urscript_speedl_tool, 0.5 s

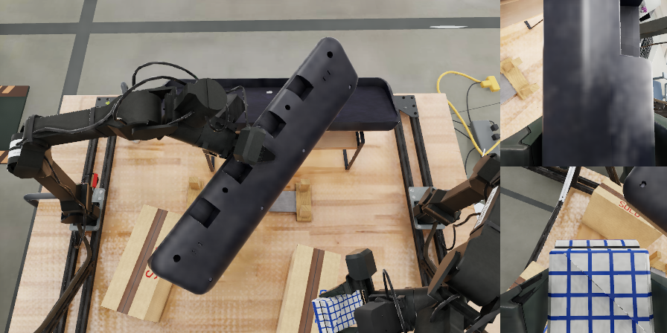R 133 693 40, -81 59 -1, -21 -28 94, 54. L 19 676 326, 81 58 -6, 50 -74 -46, 54. Camera 1015, 0 91 41, 100 0 0

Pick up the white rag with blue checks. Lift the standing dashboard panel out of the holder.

speedl(in_tool([0.048, 0.001, -0.058, -0.13, 0.20, 0.10]), a=5) # right
rq_move(130) # right
speedl(in_tool([-0.019, 0.026, 0.011, 0.24, 0.65, -0.63]), a=5) # left
rq_move(130) # left
